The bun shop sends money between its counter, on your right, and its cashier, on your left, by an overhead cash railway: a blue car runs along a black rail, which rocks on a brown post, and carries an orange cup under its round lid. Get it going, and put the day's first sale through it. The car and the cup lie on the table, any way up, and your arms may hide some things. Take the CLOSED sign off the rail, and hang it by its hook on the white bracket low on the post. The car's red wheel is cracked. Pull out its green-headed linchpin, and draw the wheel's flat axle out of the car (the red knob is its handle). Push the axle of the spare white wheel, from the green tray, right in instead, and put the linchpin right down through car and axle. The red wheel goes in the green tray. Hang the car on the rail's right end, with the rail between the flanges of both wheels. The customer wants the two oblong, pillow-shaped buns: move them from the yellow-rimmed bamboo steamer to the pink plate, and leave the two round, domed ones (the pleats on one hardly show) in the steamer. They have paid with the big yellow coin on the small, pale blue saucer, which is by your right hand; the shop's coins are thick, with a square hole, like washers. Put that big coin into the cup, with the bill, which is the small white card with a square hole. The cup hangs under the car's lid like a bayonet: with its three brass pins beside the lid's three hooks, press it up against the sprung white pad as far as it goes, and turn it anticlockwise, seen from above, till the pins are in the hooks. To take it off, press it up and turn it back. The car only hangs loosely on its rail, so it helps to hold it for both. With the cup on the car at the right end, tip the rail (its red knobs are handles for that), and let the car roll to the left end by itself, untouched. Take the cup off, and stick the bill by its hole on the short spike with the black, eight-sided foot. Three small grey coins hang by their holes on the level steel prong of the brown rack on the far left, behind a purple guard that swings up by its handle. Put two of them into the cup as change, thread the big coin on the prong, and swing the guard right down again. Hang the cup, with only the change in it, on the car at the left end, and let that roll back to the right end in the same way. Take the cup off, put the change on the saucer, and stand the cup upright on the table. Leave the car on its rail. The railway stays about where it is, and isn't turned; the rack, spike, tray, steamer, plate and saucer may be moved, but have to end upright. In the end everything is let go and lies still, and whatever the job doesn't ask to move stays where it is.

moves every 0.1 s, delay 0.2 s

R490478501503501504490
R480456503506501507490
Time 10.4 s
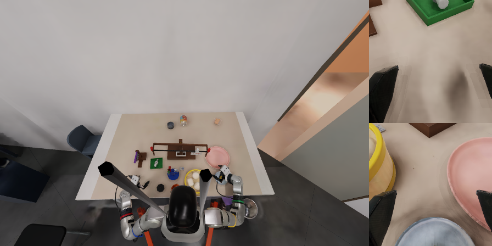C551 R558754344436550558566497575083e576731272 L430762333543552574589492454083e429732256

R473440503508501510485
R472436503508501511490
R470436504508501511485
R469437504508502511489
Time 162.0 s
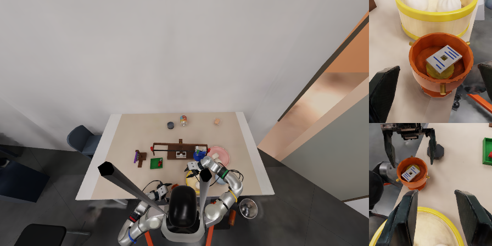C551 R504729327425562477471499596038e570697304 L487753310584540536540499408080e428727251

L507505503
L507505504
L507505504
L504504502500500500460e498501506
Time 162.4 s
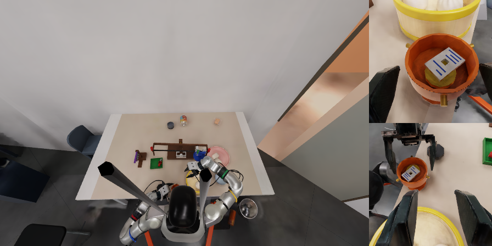C551 R504729327425562477471499596038e570697304 L489754311584540536540499408080e428729253

L502503501500500500460e497498504
L500501501500500500460
L500501501500500500460
L500501501500500501460
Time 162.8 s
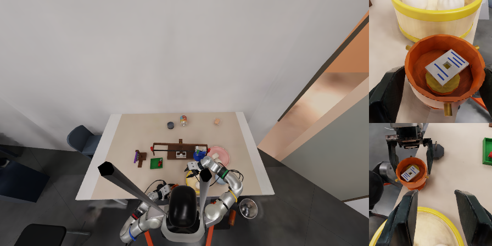C551 R504729327425562477471499596038e570697304 L490755311584540536540499408066e428729254

L500501501500500501460
hold
hold
hold
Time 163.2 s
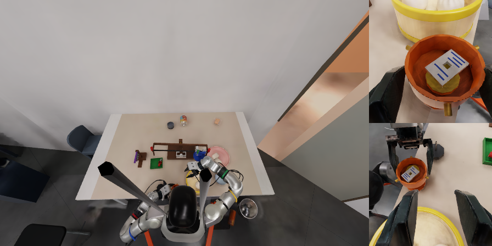C551 R504729327425562477471499596038e570697303 L490755311584540536540499408066e428729255

hold
R499501501501507504500 L499488501
R498503502502513508500 L499476502
R496503500502516512500 L498468512
R494501500502517513500 L498467521502502498490
R494500500502517513500 L494473530
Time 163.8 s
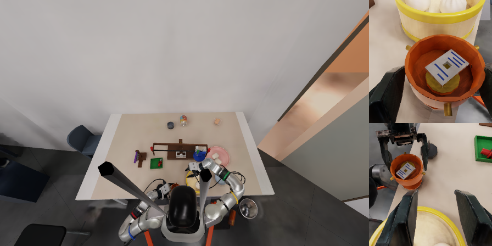C551 R504731329419558489483496598038e573698300 L490750313583543536540499408066e426727258

R495500501502517513500 L492477533
R495500501502517514500 L491480535500500499490e494491535
R495500502502518514500 L491480536e495490535
R495499501502518514500 L492480535500501499490
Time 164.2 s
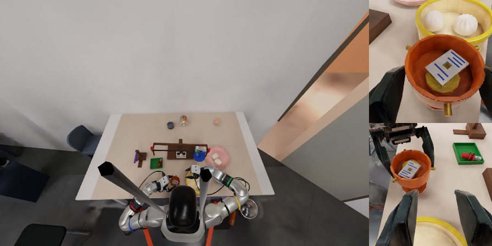C551 R503732329411545509506492599038e577701294 L488741325583542536539502408066e424726269

R496500502502518513500 L493478535
R497501501502517513500 L501475527496499501490
R498502500503516512500 L508473518493496502490
R498501499502511508500 L508481508494497501490
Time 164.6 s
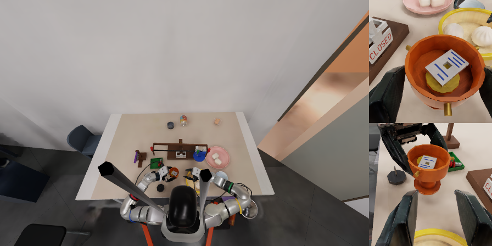C551 R502732331410531531530492595038e579705290 L487734336583543535538502408066e424722281

R497501498502510508500 L510487501494498501490
R498502499501510507500 L513486501497498501490
R498504497501510508500 L516482501498499500490
R498502497501506505500 L510488500
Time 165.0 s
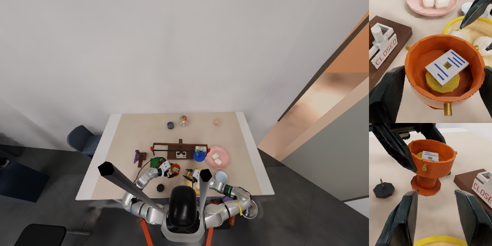C551 R501733332413521545545492589038e580708289 L490729338580549535541497409066e425719290

R498503497500507506504 L509493501502503498490
R498503497500510507500 L509494503506506497490
R498504496500510508500 L510492505509507496490
R498502496501509507500 L509491506510506496490
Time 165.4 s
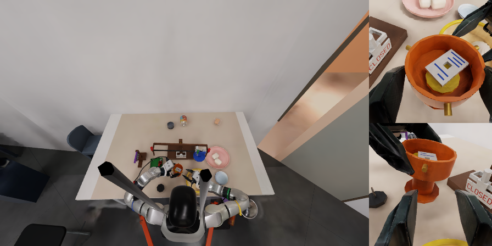C551 R501734333418514555555494583041e579713288 L494729337581550531539494408066e427719293

R499502497501509507500 L508492506509505497490
R499503497501509507500 L508493505508505497490
R498503496501507506500 L507494505508505497490
R499502496500504503500 L505492505506503497490
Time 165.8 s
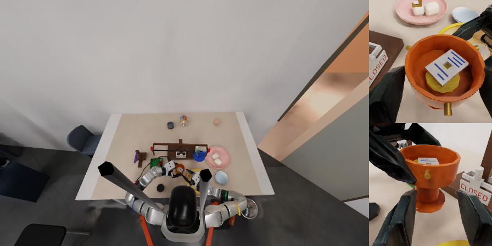C551 R501734333425505565565498576041e578718288 L497730337584546528532500405067e428720294

R499502495 L502491505505501498490
R499502494e501504495 L501491504503500498490
R499502494 L501491504503501498490
R498501494 L501491504503501498490
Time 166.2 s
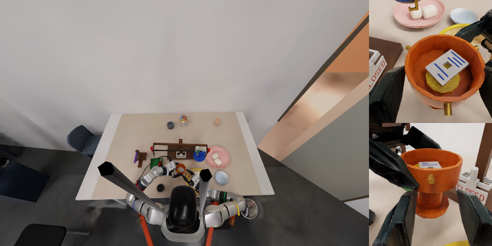C551 R501734334428503569569499572041e577721288 L498730337585545527530502405067e428721294

R498501496 L500491505504500498490
R499502497 L500492504503500498490
R499502498 L500494502
R500501498 L500497501
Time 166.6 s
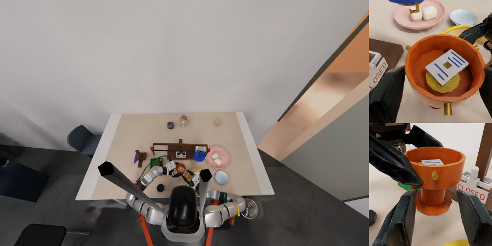C551 R501734333427503569569499573041e577722287 L498729338586543528529504404067e428721295

R500501499 L500498501
hold
hold
hold
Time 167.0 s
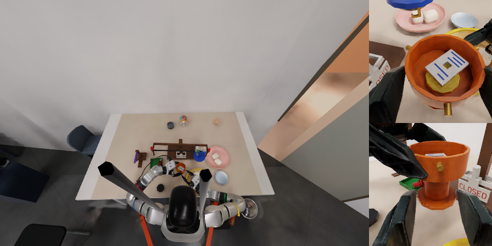C551 R501735332427503568568500573041e577722287 L498728338586542528529504404067e428721295

hold
R495501506
R490501510
R489501512499501499500
R492502512
R494502510
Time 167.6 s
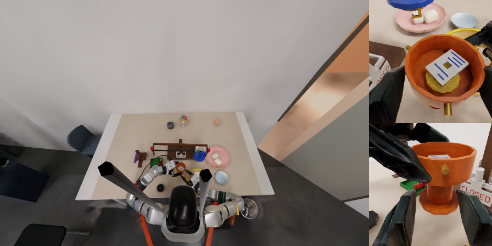C551 R497734334426503567567499574041e575724289 L498728338586542528529504404067e428721295

R495502509
R495501508
R495500508
R494499508
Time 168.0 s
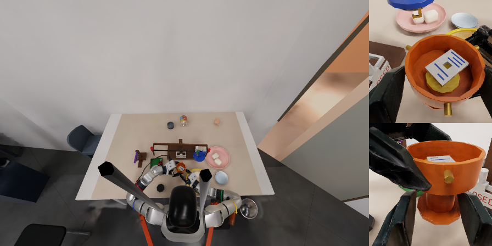C551 R495735337427504568568499573041e573725292 L498728338586542528529504404067e428721295

R496499507
R499499505499501500460
R500499503499501500460
R498498500500499501469
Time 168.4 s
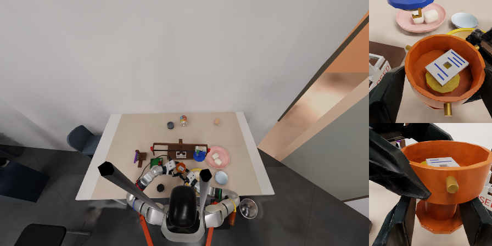C551 R494736339428505569569499572032e571726293 L498728338586542528529504404067e428721295

R499498500500500501469
R499498500500500501469
R499498500
R499498500
R499498500
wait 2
L501500499500500500514
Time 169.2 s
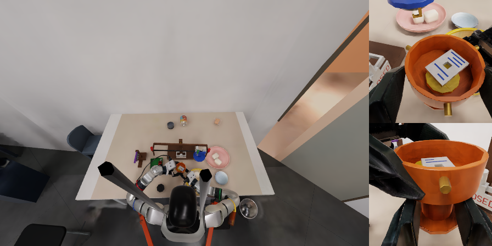C551 R494736339428505569569500572032e571726293 L498728339586542528529504404067e428721295

L501500499500500500512
L500500499500500500510
R501501501
R501501501
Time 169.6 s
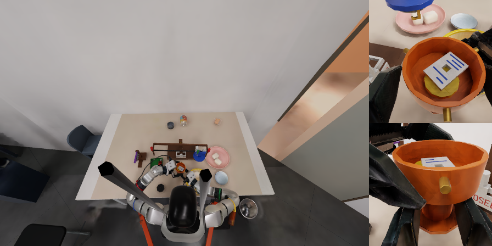C551 R494735339428504569569500572032e571726293 L498727338586542528529505404077e428721295

R501501501 L499502500
R501501501
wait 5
R513507505498498498490 L490492498501499499500
R525514509495497497490 L480485495501498499500
R531515511494498498490 L478480493502498498500
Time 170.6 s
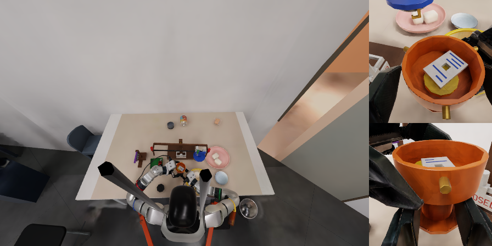C551 R494736339427506568568499573032e572725292 L497728338586542529530504405077e427721293

R529513511494497499490 L500482501505495494487
R531514514494496499490 L519488510507491491487
R529512515494497499490 L525494512506490491492
R526508517497502502490 L528498514505489492487
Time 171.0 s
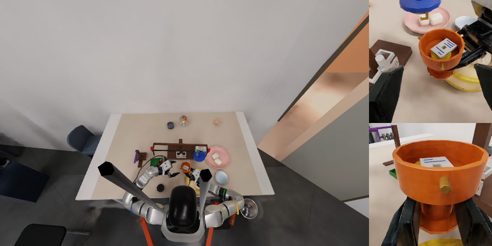C551 R506742343425515564565501576032e576721289 L495722339586535537537506407066e427721291

R525504520501507504490 L532499517506488491488
R520501519503508504490 L530499513505490492493
R519499521504508504490 L529500515506489493487
R519498521504508504490 L528498515506489493488
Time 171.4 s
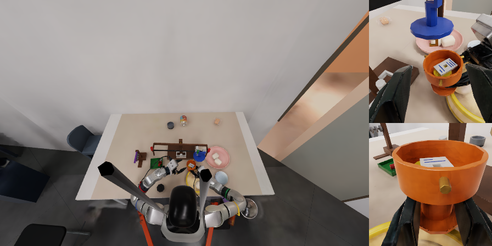C551 R514746349428515567568504573032e577720288 L505721344583523550550505414054e434729296

R519499521504508504490 L529498515506490493493
R514498514503506503490 L518500510504493497500
R511498512502505502490 L515499507504495498488
R511498510502504502490 L514498506505495497489
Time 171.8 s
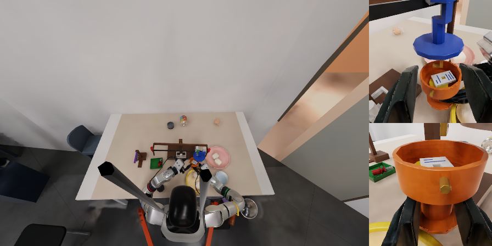C551 R519746355433510573574504567032e576722288 L514721349578514561561505421042e443735300

R511498511502504502490 L517497506505496496494
R510498510502504502490 L515497505504496497500
R508499508501503502490 L512497504503497498500
R507499507501503502490 L511496502503498498500
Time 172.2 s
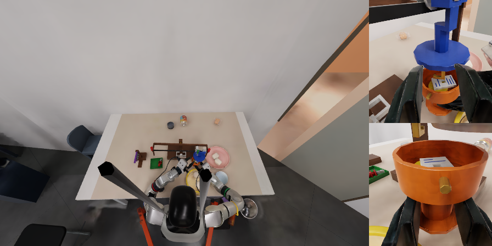C551 R522746358435507576576504565032e575723289 L518721352574509566566505425032e448737300

R507499507501503502490 L511496502504498498500
R507500507501503501490 L512496502504498498500
R507500506501503501490 L512495501504498498500
R506500504 L509495500503500498500
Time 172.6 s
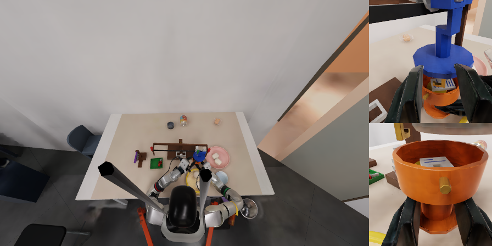C551 R524745360437505577577504563032e575724289 L520721353572506570569504428032e451739301

R505500503 L506496498
R503501502 L505496497
R503501501 L505496496
R503500501 L505497496
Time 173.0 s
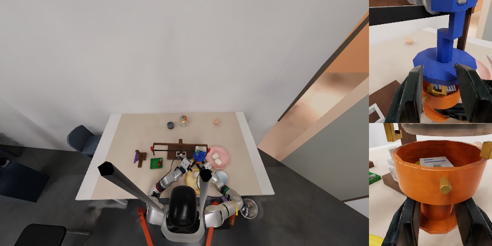C551 R524745360438505578578504562032e575724289 L521721354570504571571504430032e453739301

R502501501 L505497496
R502501501 L504496497
R502501501 L503496497
L502497498
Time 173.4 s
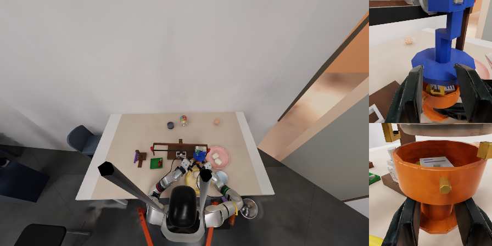C551 R525745361438504578578504562032e575724289 L522721354571504571570505429032e453739301

hold
hold
hold
L506500506500498499500
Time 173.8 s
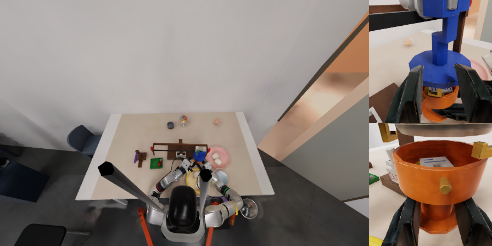C551 R525745361438504579579504562032e575724289 L522720353571503570570505429032e454739302

L511500511499497498500
L513502515499497498500
L509504514499497499500
L505503510
L505502507
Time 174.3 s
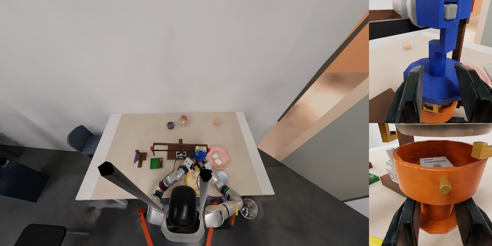C551 R525745361438504579579504562032e575724289 L527720357570502572572503430032e458739303

L505502507
L506502507
L505502507
L505501507
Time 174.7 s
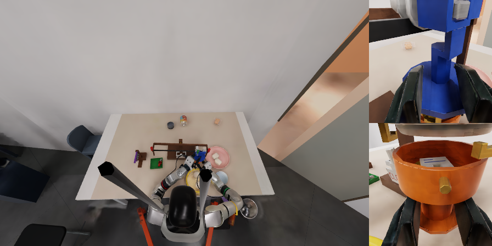C551 R525745361438504579579504562032e575724289 L529720359569502572572503431032e460738304

L505501506
L503502504500499500468
L501501502500499500468
L501501501500500500481
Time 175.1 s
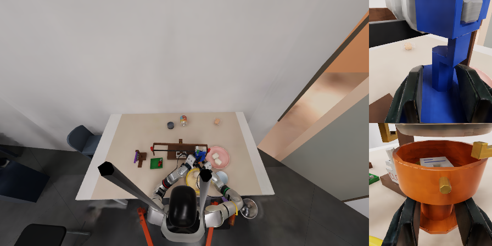C551 R525745361438504579579504562032e575724289 L530720361569502573573503431019e462738305

L501501500499500500481
L500501500499500500481
hold
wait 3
R502500499499498499490
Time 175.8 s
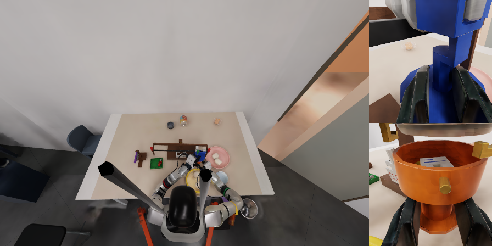C551 R525745361438504579579504562032e575724289 L530720361568502573573503432020e462738305

R504500499498497497490
R504499500498498497490
R502497501
R499493500
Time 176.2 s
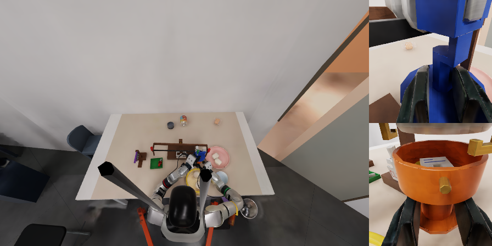C551 R526746360437507577578504563032e575723289 L530720361568502573573503432020e462738305

R499490501
R499487501
R499484502
R499484502 L500505501499500501490
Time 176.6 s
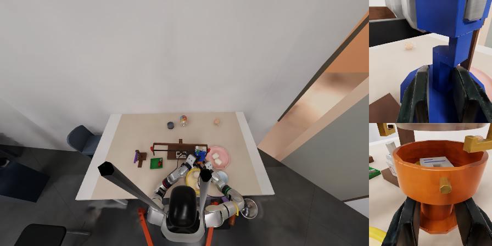C551 R526746360437510577577505563032e576722289 L530720361568502573573503432020e462738305

R499484502503499501490 L499509501498499502490
R499485502503499501490 L498512501498499503490
R499486503 L498514501497499503490
R499488503 L498514501497499503490
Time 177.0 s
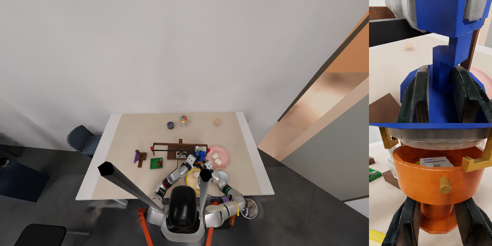C551 R527744360437510577577505563032e577721289 L530720361568502573573503432020e462738305

R499488502 L498517502496499504490
R500487502 L498520502496499505490
R500485502 L497523502495499505490
R499486503 L497522502495499505490
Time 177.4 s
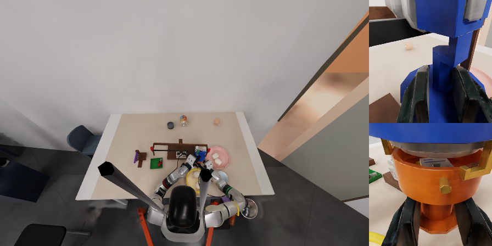C551 R526743360436510576577505564032e577720289 L530720361568502573573503432020e462738305

R499488503 L498521501495499505490
R499490502 L497520501495499505490
R499490502 L497520501495499505490
R499490502 L497521502495499505490
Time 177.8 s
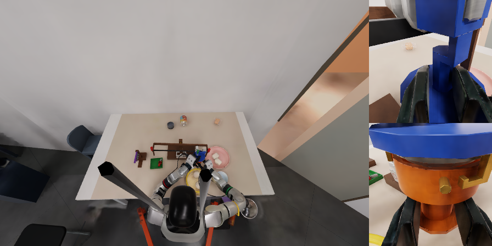C551 R526742360436510576577505564032e577719288 L530720361568501573573503432020e462738305

R499491502 L497521502495499505490
R499492502 L497521502495499505490
R500493502 L497521502495499505490
R500494502 L498521501495499505490
R500494501 L497520501495499505490
R500495501 L497520501495499505490
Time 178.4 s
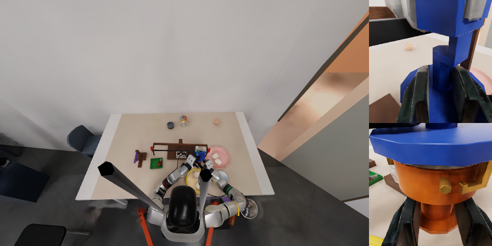C551 R526741360436509576577504564032e577719289 L530720361568501573573503432020e462738305

R500497501 L497521502495499505490
R500498500 L497521502495499505490
R500498500 L497521502495499505490
L497521501495499505490
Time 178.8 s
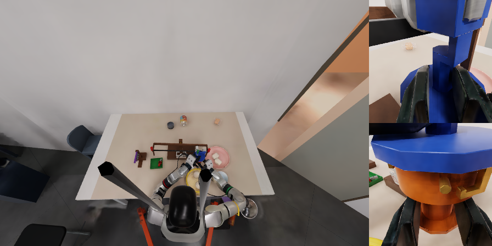C551 R526740360436509576577504564032e577719289 L530720361568501573573503432020e462738305

L497521501495499505490
L497521502495499505490
L497521502495499505490
R500499500 L497521501495499505490
R500498500 L498521501495499505490
R500497500 L498521501495499505490
R500498500 L498521501495499505490
L497521501495499505490
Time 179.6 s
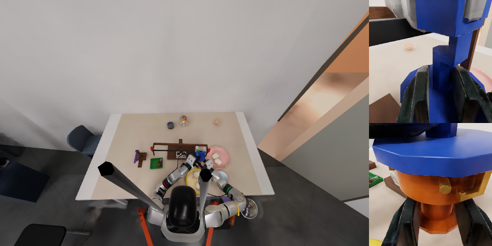C551 R526740360436508576577504564032e577719289 L530720361568501573573503432020e462738305

L497521501495499505490
L498521501495499505490
L498521501495499505490
L497521501495499505490
L497521501495499505490
R499499500500495500490 L498521501495499505490
R499499500500491500490 L498521501495499505490
R499499500501486500490 L497521501495499505490
R499500500501484500490 L497521501495499505490
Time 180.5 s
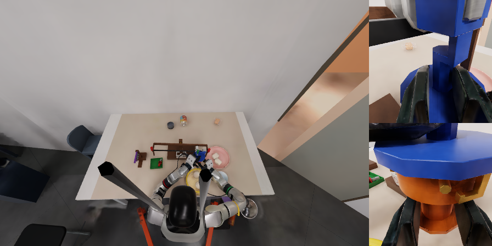C551 R526739360433508573574504567032e577719289 L530720361568501573573503432020e462738305

R499500500501482500490 L498521501495499505490
R499500499501481500490 L498521501495499505490
R499499499501482501490 L498521501495499505490
R499500499501483501490 L498521501495500505490
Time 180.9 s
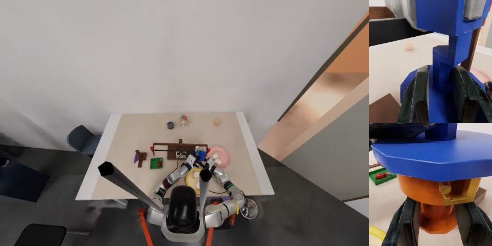C551 R526739360419508558558503581032e575719292 L530720361568501573573503432020e462738305

R501499500500489500490 L498521501495500505490
R502499500500495500490 L498521501495500505490
R500501499 L498516501496499504490
R499503500 L499512500497500503490
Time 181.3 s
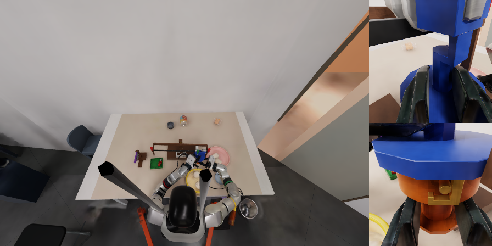C551 R526740360411507546546502589032e572721296 L530720361568501573573503432020e462738305

R499504500 L499509500498500502490
R499504500 L499509501498500502490
R499505499 L499506500
R499506499 L499504500499500502490
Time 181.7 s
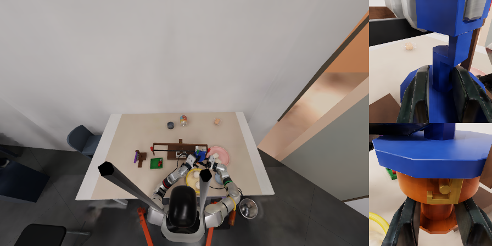C551 R526740360411506545546501589032e572721296 L530720361568501573573503432020e462738305

R499507499 L500502500500500501490
R500508499 L501499500501500500490
R500508499
R500508499
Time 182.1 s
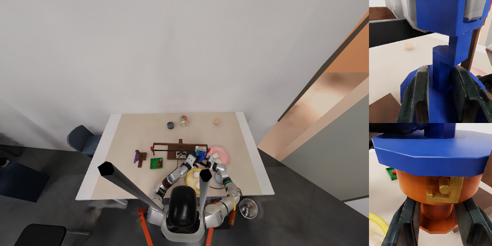C551 R526740360411505545545501589032e571722297 L530720361568502573573503432020e462738305

R500507499
R500507499
R500506499
R500506499
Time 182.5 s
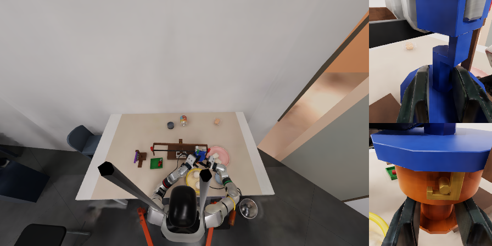C551 R526740360411505545545501589032e571722297 L530720361568502573573503432020e462738305

R499505498
R500504499
R500504499
R500504498
R500504499
R499503499
R500503499
R500503499
R499503499
R500503499
R500503499
R499503499
R500502499
L500499500
R499501499499500500514 L500499500500500500514
L500499500500500500505
R501500499499500500514 L495499495500500499511
